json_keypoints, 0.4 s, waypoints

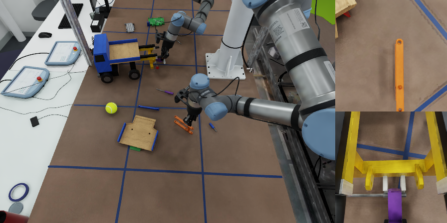R 460 -11 59, 35 6 -94, 19 -98 1, 21. L 271 562 117, 0 -1 -100, -63 -78 0, 40. Camera 379 1118 998, 2 -57 -82, -100 -3 0
{"right": {"points": [418.4, -18.4, 171.4, 455.9, 9.1, 58.9, 463.7, -31.0, 59.1]}, "left": {"points": [270.8, 562.8, 237.4, 251.9, 538.6, 117.6, 289.7, 585.7, 117.3]}}

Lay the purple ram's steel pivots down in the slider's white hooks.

{"right": {"points": [424.8, -16.9, 158.6, 468.4, 1.7, 47.9, 472.2, -18.1, 47.9]}, "left": {"points": [270.9, 562.7, 237.4, 251.8, 538.3, 117.6, 289.8, 585.8, 117.3]}}
